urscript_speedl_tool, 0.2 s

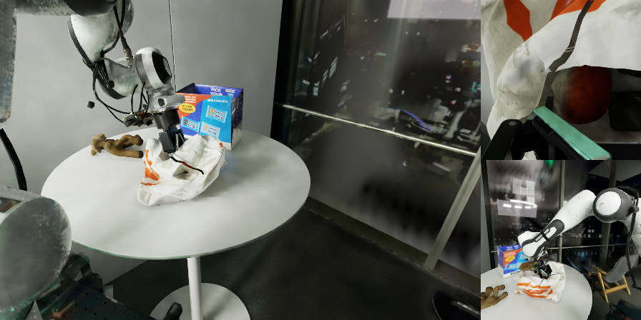R -176 384 747, 30 90 -30, 10 29 95, 79. Camera 460, 2 44 90, 100 -4 0

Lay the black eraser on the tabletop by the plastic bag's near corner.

speedl(in_tool([0.000, 0.027, -0.058, -0.17, 0.09, -0.58]), a=5)
rq_move(26)
